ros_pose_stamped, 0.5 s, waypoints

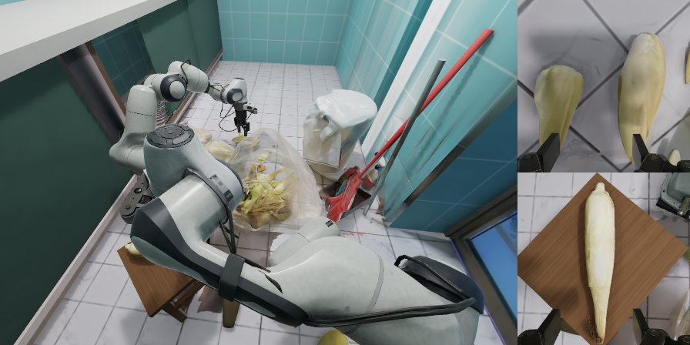R -181 -64 450, -12 23 -97, 89 45 0, 70. L 644 289 116, -15 -11 -98, -31 -94 15, 70. Camera -287 -389 983, 58 34 -74, 51 -86 0
right_pose: {position: {x: -0.1809, y: -0.0643, z: 0.4497}, orientation: {x: -0.520, y: -0.844, z: -0.070, w: 0.111}}
right_gripper: {position: 0.0697}
left_pose: {position: {x: 0.6436, y: 0.2894, z: 0.1161}, orientation: {x: 0.983, y: -0.160, z: -0.067, w: 0.065}}
left_gripper: {position: 0.0703}

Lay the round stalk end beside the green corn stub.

right_pose: {position: {x: -0.1808, y: -0.0643, z: 0.4497}, orientation: {x: -0.520, y: -0.844, z: -0.069, w: 0.111}}
right_gripper: {position: 0.0695}
left_pose: {position: {x: 0.4768, y: 0.1305, z: 0.1187}, orientation: {x: 0.986, y: -0.164, z: -0.013, w: 0.010}}
left_gripper: {position: 0.0699}
